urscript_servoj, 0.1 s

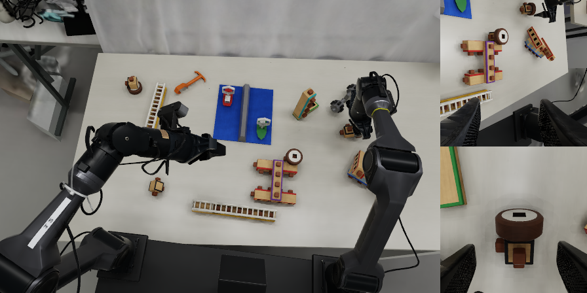R joints -2 133 -107 -15 67 83, 473 -373 73, 5 -24 -97, -98 -17 -1, 70. L joints -23 68 -61 -42 58 -9, 221 71 318, 24 -71 -66, -11 -69 71, 51. Camera -38 35 950, 39 3 -92, 11 -99 2
servoj([-0.0355, 2.3221, -1.8651, -0.2547, 1.1624, 1.4512]) # right
rq_move(75) # right
servoj([-0.3993, 1.1885, -1.0644, -0.7371, 1.0187, -0.1614]) # left
rq_move(125) # left

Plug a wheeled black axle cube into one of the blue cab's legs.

servoj([-0.0437, 2.3214, -1.8608, -0.2651, 1.1602, 1.4532]) # right
rq_move(72) # right
rq_move(123) # left
